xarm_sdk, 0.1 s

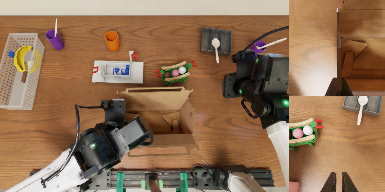R 317 -243 224, 63 6 -78, 11 -99 1, 8. L 173 112 183, 50 4 -86, 5 -100 -1, 3. Camera 61 33 788, 33 -1 -94, 0 -100 1
right.set_servo_cartesian([317.0, -242.9, 224.4, 179.5, -39.0, 6.6])
right.set_gripper_position(75)
left.set_servo_cartesian([173.4, 111.6, 183.2, -179.1, -30.2, 2.5])
left.set_gripper_position(24)

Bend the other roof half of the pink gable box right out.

right.set_servo_cartesian([285.9, -200.2, 275.8, 178.8, -41.5, 15.6])
right.set_gripper_position(45)
left.set_servo_cartesian([173.7, 111.3, 183.2, -179.1, -30.2, 2.5])
left.set_gripper_position(0)
